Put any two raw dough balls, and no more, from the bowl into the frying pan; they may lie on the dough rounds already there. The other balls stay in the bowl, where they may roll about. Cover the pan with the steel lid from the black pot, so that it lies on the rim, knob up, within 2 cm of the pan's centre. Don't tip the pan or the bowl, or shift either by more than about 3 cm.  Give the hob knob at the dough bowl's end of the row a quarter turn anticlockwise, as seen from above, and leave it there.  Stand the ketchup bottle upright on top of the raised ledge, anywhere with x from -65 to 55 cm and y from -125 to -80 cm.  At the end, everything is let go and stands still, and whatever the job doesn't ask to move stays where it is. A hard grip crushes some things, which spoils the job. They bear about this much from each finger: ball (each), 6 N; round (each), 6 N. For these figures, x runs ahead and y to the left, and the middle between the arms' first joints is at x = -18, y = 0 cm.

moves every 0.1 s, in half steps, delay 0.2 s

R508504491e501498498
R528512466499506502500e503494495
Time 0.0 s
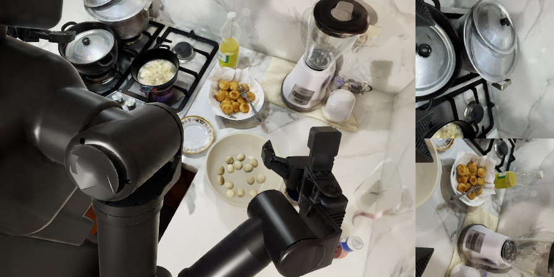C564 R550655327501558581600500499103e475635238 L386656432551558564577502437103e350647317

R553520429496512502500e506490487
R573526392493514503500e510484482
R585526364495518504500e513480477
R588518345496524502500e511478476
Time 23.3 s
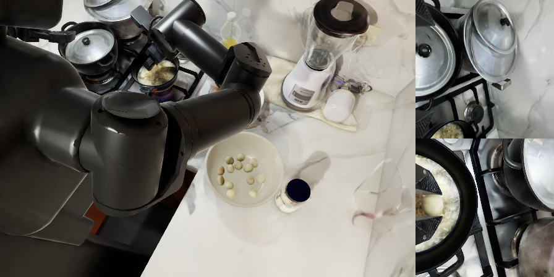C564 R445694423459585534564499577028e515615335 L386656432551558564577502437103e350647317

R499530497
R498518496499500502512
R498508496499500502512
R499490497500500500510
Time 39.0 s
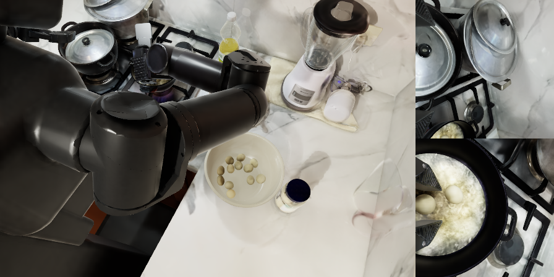C564 R451699416495585553600500509042e518615333 L386656432551558564577502437103e350647317

R502468504
R501472503497500501500
R502476501494500501500
R504474505496500499500
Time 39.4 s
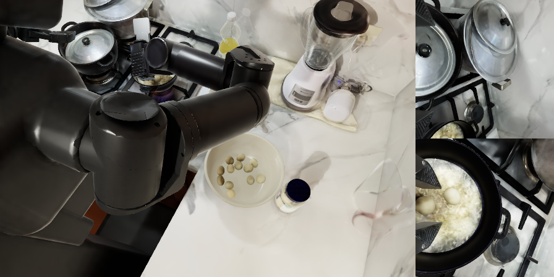C564 R451693415495585552600500509045e519613333 L386656432551558564577502437103e350647317

R502474504494500498500
R499474504494498498500
R501474506496498499500
R502474504496500499500
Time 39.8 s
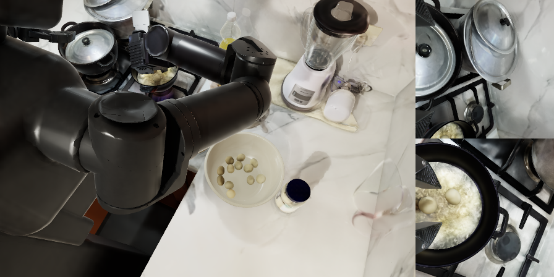C564 R451688415495588547600500510045e519610336 L386656432551558564577502437103e350647317

R501476503494500498500
R499484504
R501492506
hold
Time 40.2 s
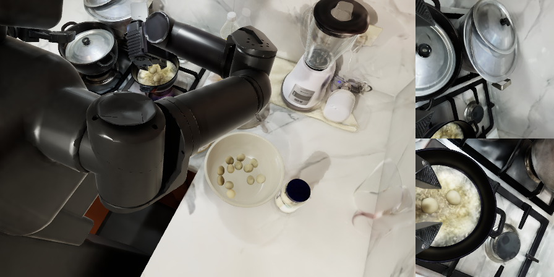C564 R451684415496590543599500510045e519607337 L386656432551558564577502437103e350647317

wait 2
R498498496499504502500e502502497
R494496484497514508500e507504490
R490494462493526514500e515508481
R495500436483536518500e520512475
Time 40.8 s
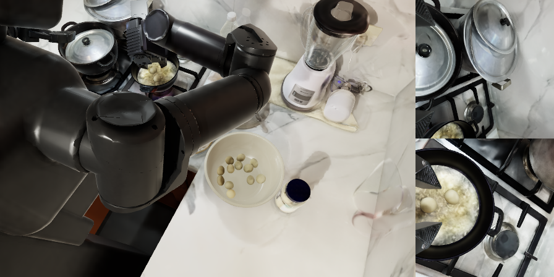C564 R450683415496590543600503505045e520607337 L386656432551558564577502437103e350647317

R500504418476542518500e522514471
R509508402469544513500e521514469
R510512389464542510500e521512469
R511512391466536508500e520510470
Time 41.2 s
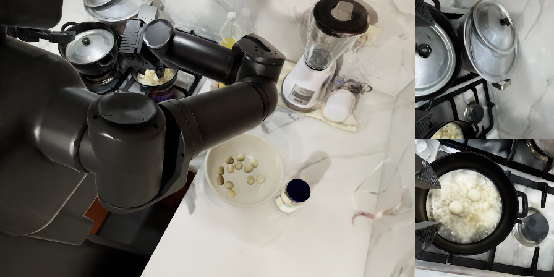C564 R451683399496596529596512473045e524609332 L386656432551558564577502437103e350647317

R511510406471528504500e517508475
R508508438480518501500e511506483
R501504474492506502500e504502493
R500502493
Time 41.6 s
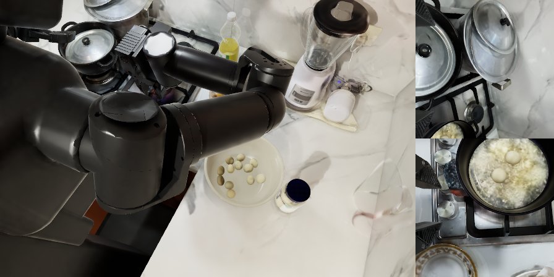C564 R454685381497600509587507451045e527610328 L386656432551558564577502437103e350647317

hold
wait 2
R498514499
R498526499
R498532499
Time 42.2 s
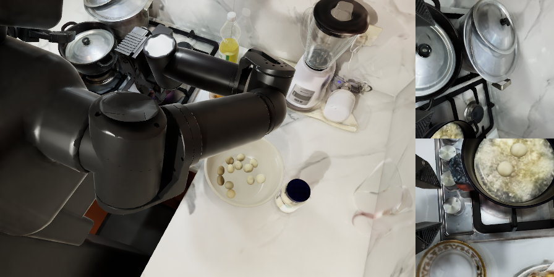C564 R454685380497600508587507451045e527610327 L386656432551558564577502437103e350647317

R496530499e498482518
R496530499e498478521
R504528505
R501530503
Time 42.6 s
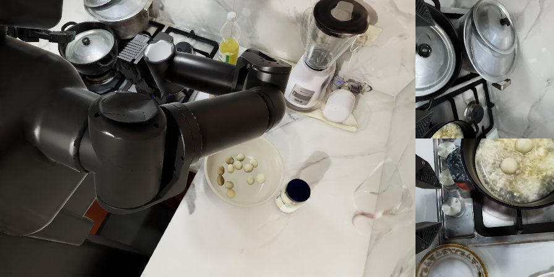C564 R453691380496600508587507451045e526610328 L386656432551558564577502437103e350647317

R499530502
R497532501e492496512
R497532501e491494513
R501528503
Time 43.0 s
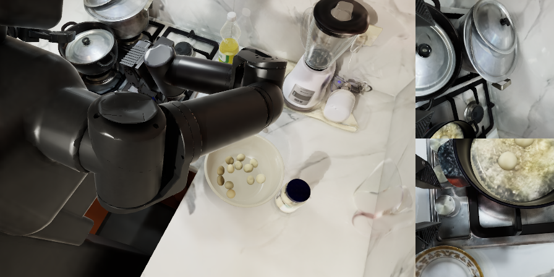C564 R453697380496600508587507451045e525610330 L386656432551558564577502437103e350647317

R501528503
R499530502
R497532501
R496532499
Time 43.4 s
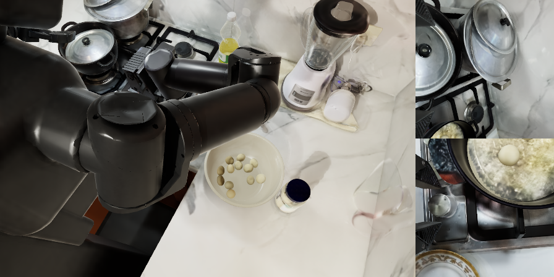C564 R453703381497600508587507451045e523610331 L386656432551558564577502437103e350647317

R496530499
R498520499
R498518499
R497520501
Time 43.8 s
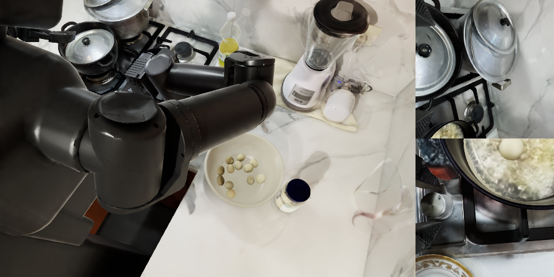C564 R453708381497600508587507451045e522612332 L386656432551558564577502437103e350647317

R496520499
R498510499500500500492
R498504499500500500492
R498502499500500500484
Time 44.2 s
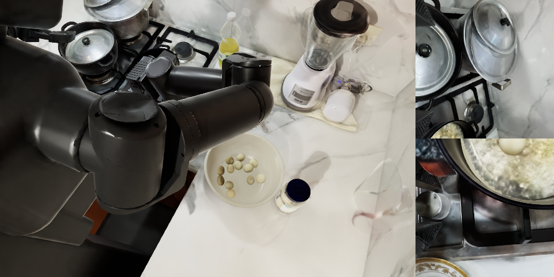C564 R453711382497600508587507451044e521613332 L386656432551558564577502437103e350647317

R498500499500500500484
R498500499501468498484
R498500499502438494492
R500500500503410492492
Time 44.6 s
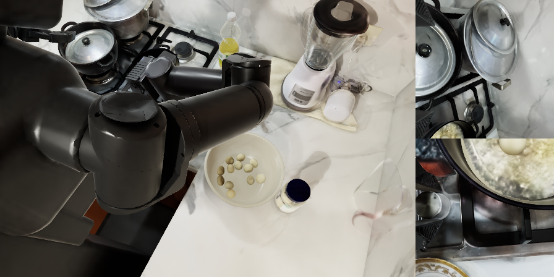C564 R452711382497600508589507455039e520612333 L386656432551558564577502437103e350647317

R500500500504392491492
R502500501502390489490
R502500501503390488490
R503498502503396488490
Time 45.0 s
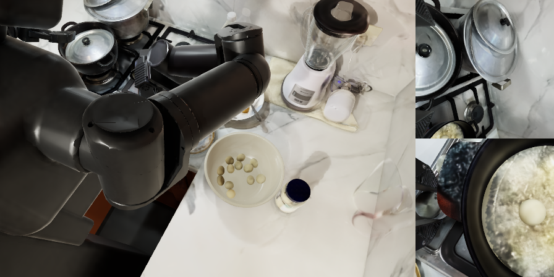C564 R452712382496600508598502521038e516602342 L386656432551558564577502437103e350647317

R503496502502404489490
R503496502503430492490e480484515
R503496502503454495490e493500503
R502496501501480498490
